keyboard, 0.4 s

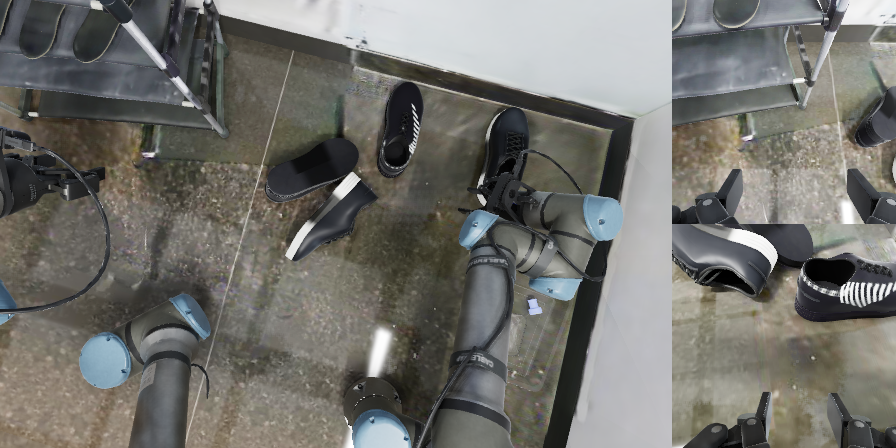R 317 930 148, -48 84 25, 42 -3 90, 50. L -442 657 166, 15 88 44, 96 -3 -27, 88. Camera 1079, 0 100 10, 100 0 0

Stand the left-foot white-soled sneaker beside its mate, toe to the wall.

R> a23 s4 i2 e2 j3
